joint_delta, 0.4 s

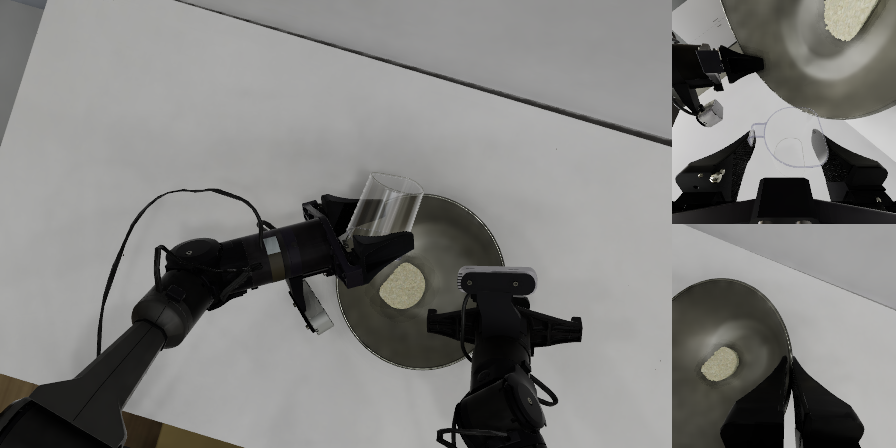R joints 37 110 -74 -32 40 40, 410 -101 135, 54 -4 -84, 26 -94 21, 3. L joints -12 117 -57 56 -57 93, 436 52 166, 54 -82 -21, 37 45 -81, 78. Camera 388 99 953, 4 1 -100, 32 -95 0

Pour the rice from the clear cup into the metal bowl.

R500500500500500500497 L543467554467512069472
